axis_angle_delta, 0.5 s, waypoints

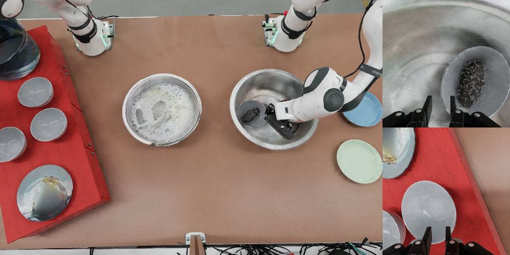R 609 -779 285, 2 40 -92, 2 -92 -39, 23. L 491 350 95, -20 -22 -95, -62 -72 30, 28. Camera 850 1 1046, -33 0 -95, 2 100 -1

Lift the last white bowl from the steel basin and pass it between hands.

right position: 0.0 -0.9 -0.1; rotation: -0.82 0.56 0.08 2.6; gripper: 2.2
left position: 0.0 -1.1 -2.5; rotation: -0.28 0.39 0.88 2.0; gripper: 2.8
